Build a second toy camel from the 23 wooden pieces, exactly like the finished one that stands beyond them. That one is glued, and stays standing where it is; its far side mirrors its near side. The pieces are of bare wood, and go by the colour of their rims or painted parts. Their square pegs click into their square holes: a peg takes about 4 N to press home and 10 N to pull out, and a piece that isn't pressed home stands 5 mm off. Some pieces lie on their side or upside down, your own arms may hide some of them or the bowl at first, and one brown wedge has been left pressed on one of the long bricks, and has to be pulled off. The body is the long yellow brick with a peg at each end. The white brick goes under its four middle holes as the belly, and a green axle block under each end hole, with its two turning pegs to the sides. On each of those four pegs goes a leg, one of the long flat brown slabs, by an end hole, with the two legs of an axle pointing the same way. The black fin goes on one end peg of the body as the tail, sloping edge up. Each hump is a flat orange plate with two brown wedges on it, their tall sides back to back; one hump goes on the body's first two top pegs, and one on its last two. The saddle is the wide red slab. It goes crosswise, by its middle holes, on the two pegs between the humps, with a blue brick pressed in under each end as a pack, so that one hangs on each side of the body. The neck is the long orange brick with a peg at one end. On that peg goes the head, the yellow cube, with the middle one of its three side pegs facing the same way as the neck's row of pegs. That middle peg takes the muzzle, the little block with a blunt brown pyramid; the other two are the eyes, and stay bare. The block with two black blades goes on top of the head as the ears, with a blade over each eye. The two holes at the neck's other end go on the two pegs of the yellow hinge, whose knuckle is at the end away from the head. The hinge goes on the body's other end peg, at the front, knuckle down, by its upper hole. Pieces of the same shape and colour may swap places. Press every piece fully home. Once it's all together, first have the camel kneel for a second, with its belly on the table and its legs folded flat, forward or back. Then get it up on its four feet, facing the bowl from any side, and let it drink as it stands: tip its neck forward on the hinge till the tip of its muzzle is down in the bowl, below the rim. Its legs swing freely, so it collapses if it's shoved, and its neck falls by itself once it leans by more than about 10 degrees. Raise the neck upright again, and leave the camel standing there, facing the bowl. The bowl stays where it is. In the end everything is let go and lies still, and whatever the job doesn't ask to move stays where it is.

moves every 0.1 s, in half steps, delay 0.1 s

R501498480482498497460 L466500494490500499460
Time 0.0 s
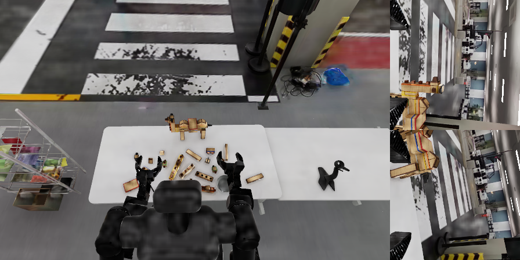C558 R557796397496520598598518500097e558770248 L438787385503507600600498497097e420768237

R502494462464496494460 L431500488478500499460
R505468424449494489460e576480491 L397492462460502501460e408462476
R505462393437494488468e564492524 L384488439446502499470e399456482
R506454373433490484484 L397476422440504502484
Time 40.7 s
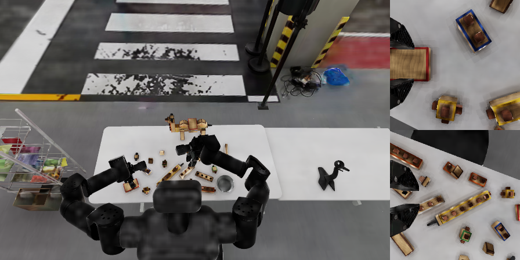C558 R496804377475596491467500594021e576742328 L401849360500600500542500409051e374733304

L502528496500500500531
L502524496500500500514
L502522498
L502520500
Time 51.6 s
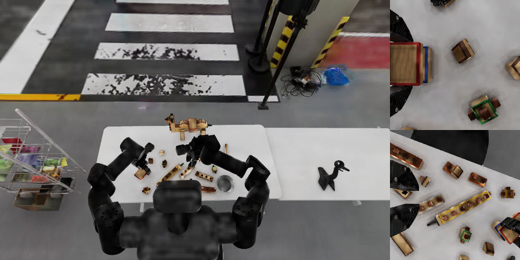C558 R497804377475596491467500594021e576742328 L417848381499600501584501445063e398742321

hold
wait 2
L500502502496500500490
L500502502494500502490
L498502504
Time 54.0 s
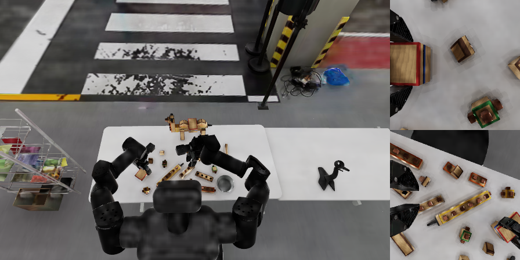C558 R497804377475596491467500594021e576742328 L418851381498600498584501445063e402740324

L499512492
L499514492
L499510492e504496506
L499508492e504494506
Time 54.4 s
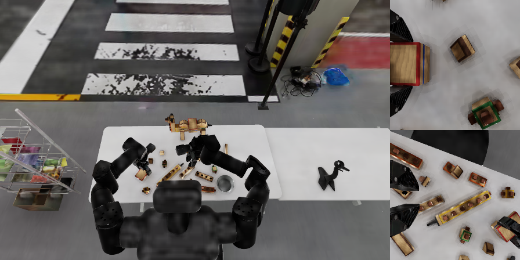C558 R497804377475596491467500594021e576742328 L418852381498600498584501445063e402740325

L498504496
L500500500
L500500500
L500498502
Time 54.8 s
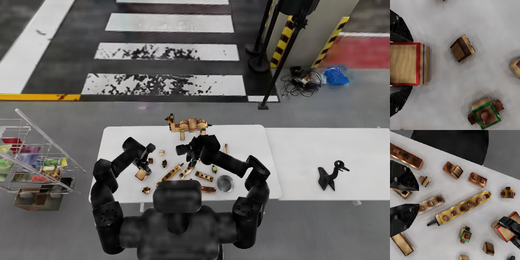C558 R497804377475596491467500594021e576742328 L418852381498600498584500445063e402739325

hold
hold
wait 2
R520500507500506500500 L500484500
R541500515500512500500 L500468500
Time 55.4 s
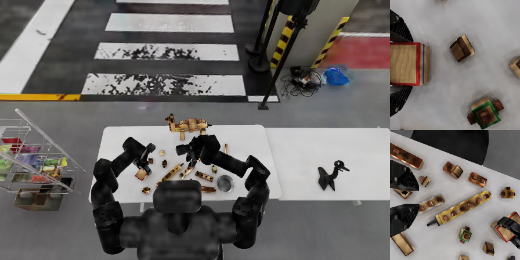C558 R497804377475596492467500594021e577741328 L418851381498600497584500445063e402739326

R568502526500518500500 L512448501502522500490
R580502529500518502500 L526434498502544500490
R572502527500518500500 L548442491500560500490
R560502522500518500500 L561454486500568500490
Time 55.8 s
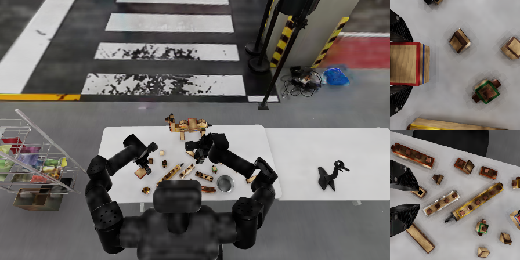C558 R510804382474596495478499598021e583740325 L421841380497600498571501430063e397733326

R529502508500510500500 L573466481500572500490
R512502501 L573472479500572500490
L575480477500572500490
L577484475500572500490
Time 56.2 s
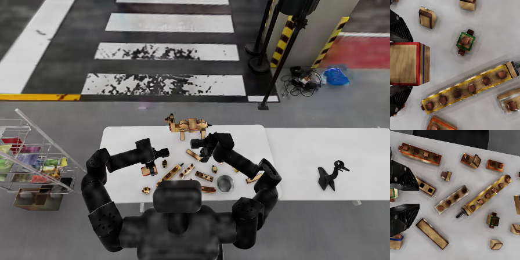C558 R516804384474596497484499599021e587740323 L435835377497600500528501404063e396724330

L575490475498572500490
L575494477498572502490
L569502478500572502490
L569508476500572500490
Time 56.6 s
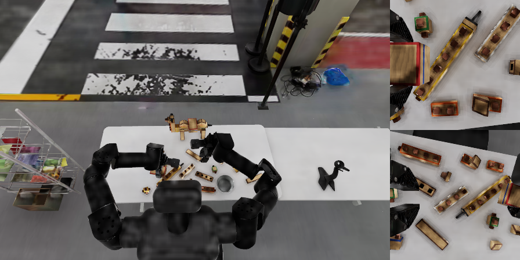C558 R516804384474596496484499599021e587740323 L451833373497600501477501403063e401717335

L557524478498570500490
L549536483498568502490
L519542491500542502490
L502542496500518502490e512528497
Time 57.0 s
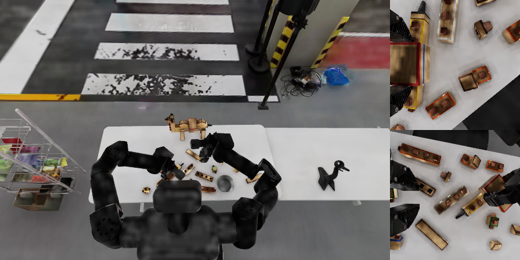C558 R516804384474596496484499599021e586740323 L463838370498600503434501425063e409715338

L496528498e502524494
L503512492
L504500498
L502500500
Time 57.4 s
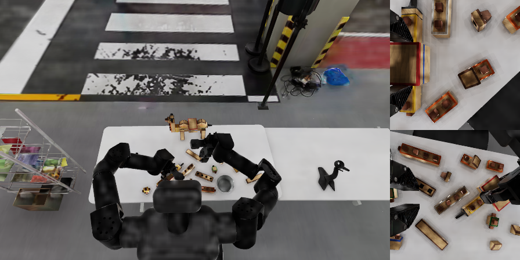C558 R516804384474596496484499599021e586740323 L463842370497600503430500428063e410719338

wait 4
L502508498
L502518498
L504522498
L502518498
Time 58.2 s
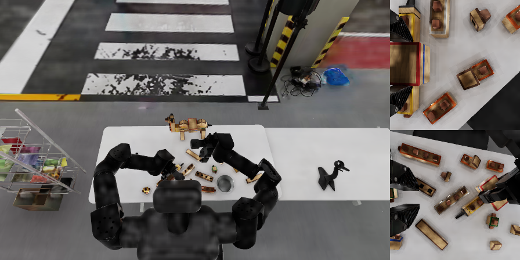C558 R516804384474596496484499599021e586740323 L463844369497600503430500428063e411720338

L502514498
L502514500498502498490
L502514500
L496510504
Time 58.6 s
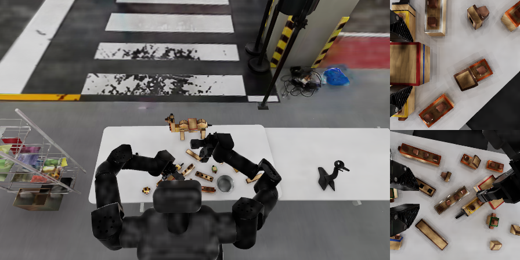C558 R516804384474596496484499599021e586740323 L464847369498600502430500429063e412722338

L498508502
L498504502
L498502502
Le494510494
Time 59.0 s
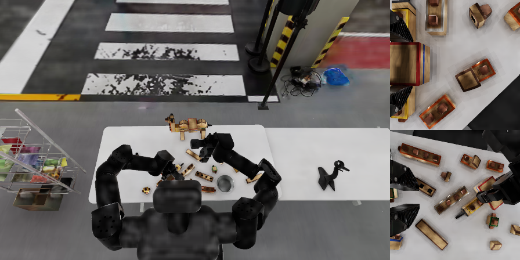C558 R516804384474596496484499599021e586740323 L463848369498600502430500429063e412723337

Le494510494
hold
hold
hold
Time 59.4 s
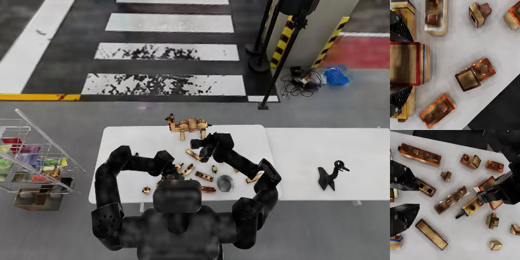C558 R516804384474596496484499599021e586740323 L463848369498600501430500429063e411724337

hold
L498502502
L496502500502498502490
L498504498
L502504496
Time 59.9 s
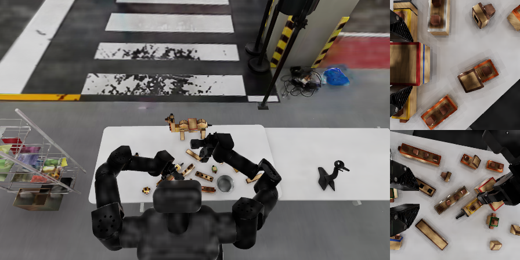C558 R516804384474596496484499599021e586740323 L463848370497600503431500428063e411724337

L502506498
L502506500
L502506498
L502504498
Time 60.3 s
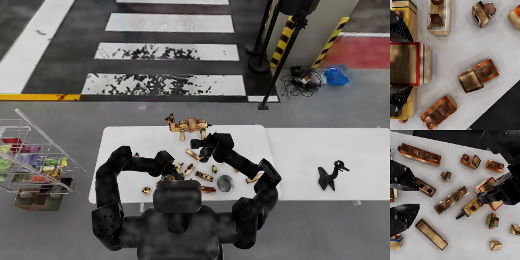C558 R516804384474596496484499599021e586740323 L463849370497600503431500428063e412724337

L502504498
L502506498
L502506498
L502504496
